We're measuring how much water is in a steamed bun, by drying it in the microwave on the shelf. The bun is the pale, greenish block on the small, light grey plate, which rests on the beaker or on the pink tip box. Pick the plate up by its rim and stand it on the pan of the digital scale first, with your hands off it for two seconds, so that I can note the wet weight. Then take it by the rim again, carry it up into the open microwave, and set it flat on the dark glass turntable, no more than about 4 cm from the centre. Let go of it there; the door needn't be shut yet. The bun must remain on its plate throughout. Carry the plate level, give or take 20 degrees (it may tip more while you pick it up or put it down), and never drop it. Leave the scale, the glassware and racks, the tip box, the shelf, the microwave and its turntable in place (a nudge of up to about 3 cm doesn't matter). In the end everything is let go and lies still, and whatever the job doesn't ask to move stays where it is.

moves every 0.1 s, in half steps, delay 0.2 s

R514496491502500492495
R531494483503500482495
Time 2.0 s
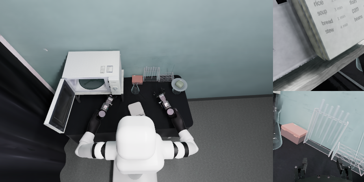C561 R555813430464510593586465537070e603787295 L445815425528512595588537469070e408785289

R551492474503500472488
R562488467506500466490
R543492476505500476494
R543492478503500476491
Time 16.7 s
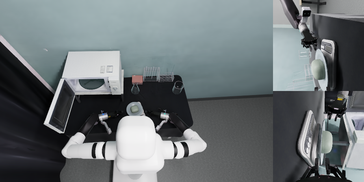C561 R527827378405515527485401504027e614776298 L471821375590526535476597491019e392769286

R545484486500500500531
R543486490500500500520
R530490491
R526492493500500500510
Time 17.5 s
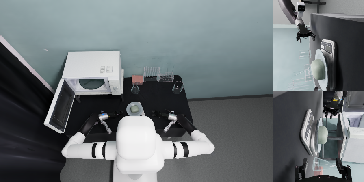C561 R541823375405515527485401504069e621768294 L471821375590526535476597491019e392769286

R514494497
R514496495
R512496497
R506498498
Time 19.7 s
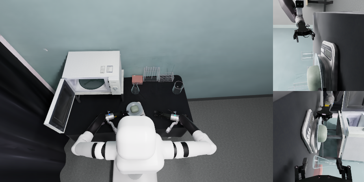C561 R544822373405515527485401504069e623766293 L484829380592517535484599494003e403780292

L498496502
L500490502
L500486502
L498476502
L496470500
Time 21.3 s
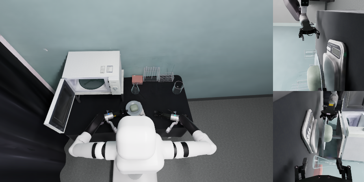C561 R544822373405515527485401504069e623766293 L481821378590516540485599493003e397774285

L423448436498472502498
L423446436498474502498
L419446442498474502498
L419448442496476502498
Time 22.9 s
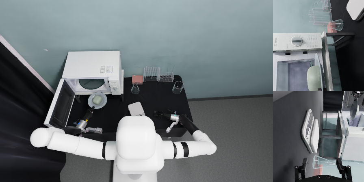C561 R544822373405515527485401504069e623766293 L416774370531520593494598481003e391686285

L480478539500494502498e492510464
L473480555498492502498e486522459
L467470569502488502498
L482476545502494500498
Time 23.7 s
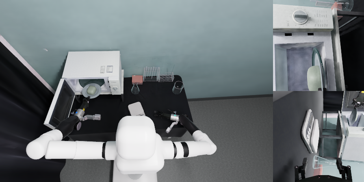C561 R544822373405515527485401504069e623766293 L406768390518525595496597475003e387692276

L492490548498496500498
L489500562490492500498e476562505
L489492570492490502498e472578509
L496484552
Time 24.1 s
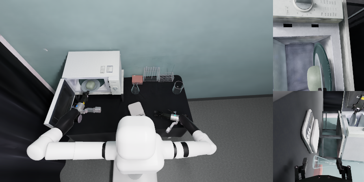C561 R544822373405515527485401504069e623766293 L403767401512530594496595470003e384701276

L498490544500496498498
L496502540494494500498
L498498536496496500498
L499496530498496500498
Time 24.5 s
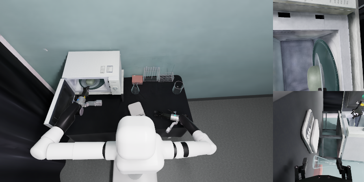C561 R544822373405515527485401504069e623766293 L402766411508534594497594466003e380714278

L497498526
L499498522498498498498
L497496518
L497494518500496498498
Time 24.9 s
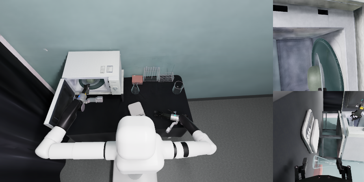C561 R544822373405515527485401504069e623766293 L402767415507537593497593463003e379725280

L497496518
L499494518500498500498
L497494512
L500494506
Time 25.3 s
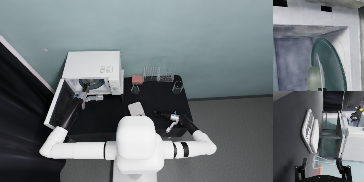C561 R544822373405515527485401504069e623766293 L402767418506538592498593462003e379732281

hold
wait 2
L498504504
L500510506
L502514506
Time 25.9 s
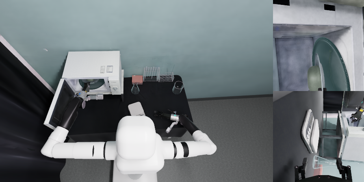C561 R544822373405515527485401504069e623766293 L402766419505537593498593463003e379736282

L502514504
L500512502494500500514
L500512500488500499510
L500510500484500499516
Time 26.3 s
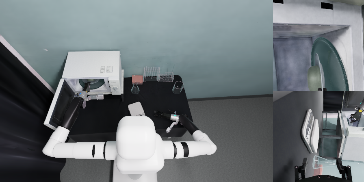C561 R544822373405515527485401504069e623766293 L402769420505539592498592461004e379738284

L500508500482500501509
L500504500482500501510
L502502500484500501506
L500500494492500500500
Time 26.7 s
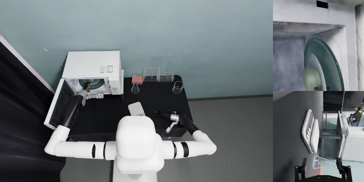C561 R544822373405515527485401504069e623766293 L402771420505551586497586449021e380740286

L501500488
L497502476
L497500468
L494492450500500502510
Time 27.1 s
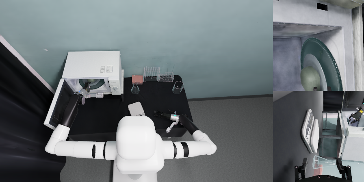C561 R544822373405515527485401504069e623766293 L402771417505553584498585447024e380735285

L493486434502500502510
L490494451500500506507
L488500447500500508522
L495486438506500500520
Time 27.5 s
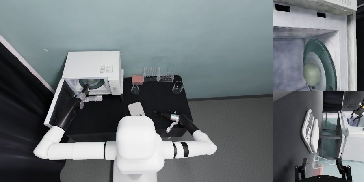C561 R544822373405515527485401504069e623766293 L401767408505551586498586449033e380714277

L489478433508500504513
L490486455
L493472444508498500517e527464441
L494448422516498499516e542456412
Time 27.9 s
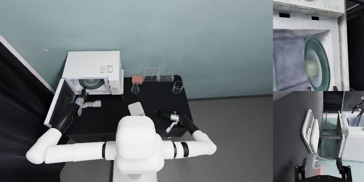C561 R544822373405515527485401504069e623766293 L401764398505547588497588453053e386698268

L495462444510498498511
L493488480
hold
L500504498
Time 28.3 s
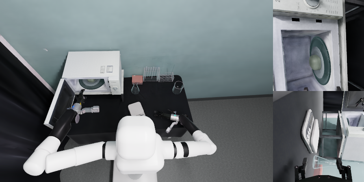C561 R544822373405515527485401504069e623766293 L400757388505540591498591460068e391692259

L500504498
L500504498
hold
hold
hold
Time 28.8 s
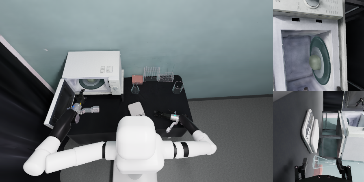C561 R544822373405515527485401504069e623766293 L400757388505541591498591459068e391692259

hold
hold
hold
hold
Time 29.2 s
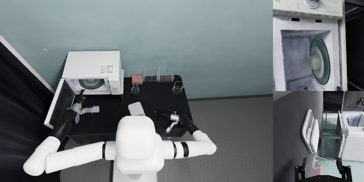C561 R544822373405515527485401504069e623766293 L400757388505541591498591459068e391692259

hold
hold
hold
hold
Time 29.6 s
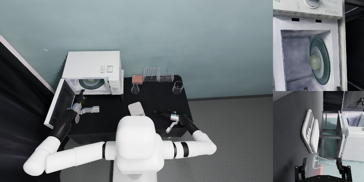C561 R544822373405515527485401504069e623766293 L400757388505541591498591459068e391692259

hold
hold
hold
hold
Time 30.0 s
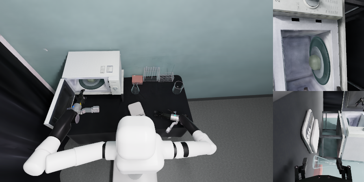C561 R544822373405515527485401504069e623766293 L400757388505541591498591459068e391692259

done
